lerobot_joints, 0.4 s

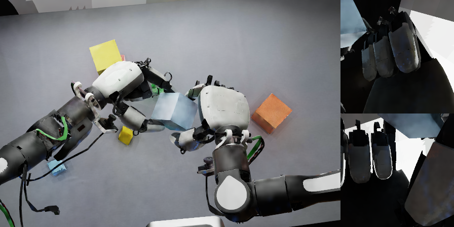R joints -29 -71 29 -96 -90 73, 376 -31 148, 37 79 -49, -91 42 0, 68, tips 37 121 71, 41 27 78, 26 76 4, 40 74 -8, 53 73 -26. L joints 35 -67 68 15 -31 0, 400 7 146, -44 -90 0, 90 -44 0, 56, tips 35 -114 73, 35 -33 76, 20 -73 12, 33 -72 -2, 47 -71 -15. Camera 162 22 974, 26 -3 -96, -11 -99 0
{"right_j1.pos": -29.5, "right_j2.pos": -71.2, "right_j3.pos": 29.5, "right_j4.pos": -95.8, "right_j5.pos": -89.7, "right_j6.pos": 72.9, "right_grip.pos": 70, "right_thumb_x.pos": 37.2, "right_thumb_y.pos": 120.6, "right_thumb_z.pos": 70.6, "right_index_x.pos": 41.2, "right_index_y.pos": 26.9, "right_index_z.pos": 78.1, "right_middle_x.pos": 26.1, "right_middle_y.pos": 75.8, "right_middle_z.pos": 4.2, "right_ring_x.pos": 39.7, "right_ring_y.pos": 73.6, "right_ring_z.pos": -8.2, "right_little_x.pos": 53.0, "right_little_y.pos": 73.2, "right_little_z.pos": -26.0, "left_j1.pos": 35.4, "left_j2.pos": -67.4, "left_j3.pos": 68.4, "left_j4.pos": 14.8, "left_j5.pos": -30.5, "left_j6.pos": 0.0, "left_grip.pos": 59, "left_thumb_x.pos": 34.8, "left_thumb_y.pos": -113.7, "left_thumb_z.pos": 72.9, "left_index_x.pos": 34.8, "left_index_y.pos": -32.6, "left_index_z.pos": 76.1, "left_middle_x.pos": 19.9, "left_middle_y.pos": -72.6, "left_middle_z.pos": 11.8, "left_ring_x.pos": 33.3, "left_ring_y.pos": -71.7, "left_ring_z.pos": -2.0, "left_little_x.pos": 47.3, "left_little_y.pos": -71.2, "left_little_z.pos": -15.5}

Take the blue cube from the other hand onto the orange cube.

{"right_j1.pos": -29.5, "right_j2.pos": -71.8, "right_j3.pos": 30.2, "right_j4.pos": -96.0, "right_j5.pos": -90.2, "right_j6.pos": 72.8, "right_grip.pos": 39, "right_thumb_x.pos": 38.3, "right_thumb_y.pos": 114.0, "right_thumb_z.pos": 70.4, "right_index_x.pos": 42.0, "right_index_y.pos": 32.9, "right_index_z.pos": 77.3, "right_middle_x.pos": 26.1, "right_middle_y.pos": 75.8, "right_middle_z.pos": 4.2, "right_ring_x.pos": 39.7, "right_ring_y.pos": 73.6, "right_ring_z.pos": -8.2, "right_little_x.pos": 53.0, "right_little_y.pos": 73.2, "right_little_z.pos": -26.0, "left_j1.pos": 35.6, "left_j2.pos": -67.4, "left_j3.pos": 68.4, "left_j4.pos": 14.8, "left_j5.pos": -30.6, "left_j6.pos": -0.3, "left_grip.pos": 40, "left_thumb_x.pos": 34.8, "left_thumb_y.pos": -113.7, "left_thumb_z.pos": 72.9, "left_index_x.pos": 34.8, "left_index_y.pos": -32.6, "left_index_z.pos": 76.1, "left_middle_x.pos": 19.9, "left_middle_y.pos": -72.6, "left_middle_z.pos": 11.8, "left_ring_x.pos": 33.3, "left_ring_y.pos": -71.7, "left_ring_z.pos": -2.0, "left_little_x.pos": 47.3, "left_little_y.pos": -71.2, "left_little_z.pos": -15.5}
